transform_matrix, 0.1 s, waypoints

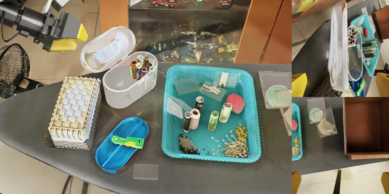R 275 -352 304, 47 1 -88, -1 -100 -1, 94. L 455 275 129, 18 -83 -53, -36 -56 75, 79. Camera -124 -1 709, 60 12 -79, 18 -98 0
right matrix: 0.880 -0.007 0.475 0.275 -0.011 -1.000 0.006 -0.352 0.475 -0.010 -0.880 0.304; gripper: 0.094
left matrix: 0.918 -0.355 0.176 0.455 -0.056 -0.555 -0.830 0.275 0.393 0.752 -0.530 0.129; gripper: 0.079

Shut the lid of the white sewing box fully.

right matrix: 0.880 -0.009 0.476 0.275 -0.013 -1.000 0.006 -0.352 0.476 -0.011 -0.880 0.305
left matrix: 0.923 -0.349 0.160 0.457 -0.059 -0.541 -0.839 0.264 0.380 0.765 -0.520 0.119; gripper: 0.080
